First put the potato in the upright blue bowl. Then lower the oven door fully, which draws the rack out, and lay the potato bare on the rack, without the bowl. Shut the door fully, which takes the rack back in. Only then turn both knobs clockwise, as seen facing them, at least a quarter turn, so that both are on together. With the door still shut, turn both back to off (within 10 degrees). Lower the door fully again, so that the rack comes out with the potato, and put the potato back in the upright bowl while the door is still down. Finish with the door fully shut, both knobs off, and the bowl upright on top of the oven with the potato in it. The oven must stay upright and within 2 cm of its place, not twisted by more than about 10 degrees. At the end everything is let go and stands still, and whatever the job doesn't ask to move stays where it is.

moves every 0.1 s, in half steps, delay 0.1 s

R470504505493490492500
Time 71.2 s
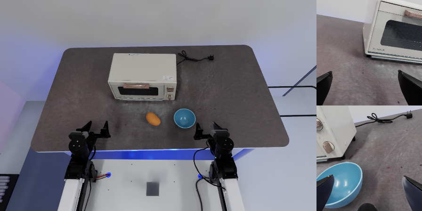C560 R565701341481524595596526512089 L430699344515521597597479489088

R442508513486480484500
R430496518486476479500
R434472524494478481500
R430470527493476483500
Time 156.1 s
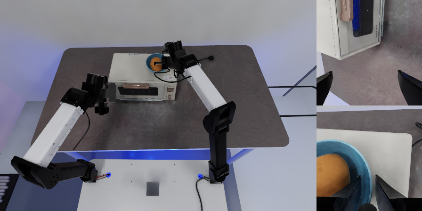C560 R517668411474568569596521516018 L442672366501578562499562422087

R496490503
R496494503
R499496502
hold
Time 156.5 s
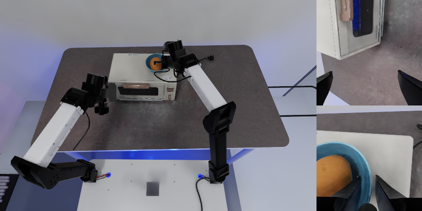C560 R516667412473567569596522517018 L442672366501578562499562422087

hold
hold
R506462483
R513424466
R523428447
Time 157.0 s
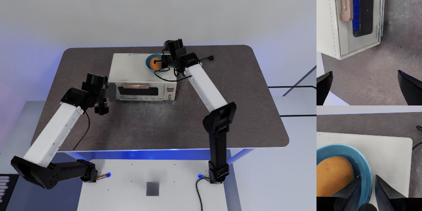C560 R517662411473567569596522517018 L442672366501578562499562422087

R527456439
R525478447
R514494469
R512494472498500499540
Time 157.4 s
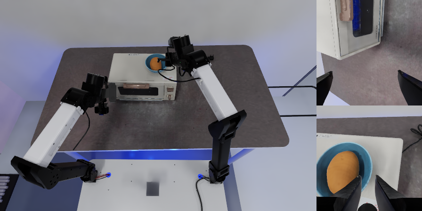C560 R521652401472566570596522518018 L442672366501578562499562422087

R512492472498500499540
R512488472500500500540
R510490476500500500537
R508494480498500499525
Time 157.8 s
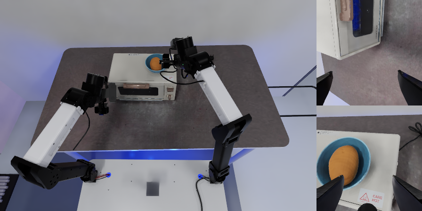C560 R523650397472566570596522518070 L442672366501578562499562422087

R506494483498500499510
R507496481
R507496481
R509494482
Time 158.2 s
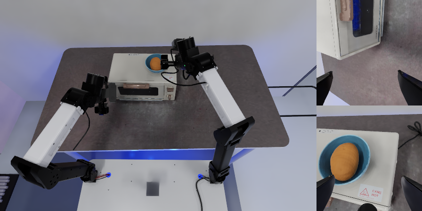C560 R524649394472566570596522518087 L442672366501578562499562422087

R506498488
R505500491
R503502495
R503502495
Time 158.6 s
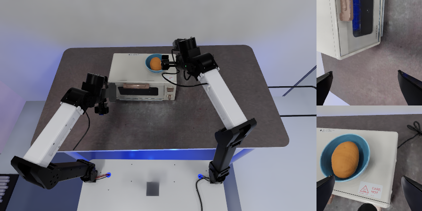C560 R524648393472566570596522518087 L442672366501578562499562422087

R503502495
R503502495
R502502496
hold
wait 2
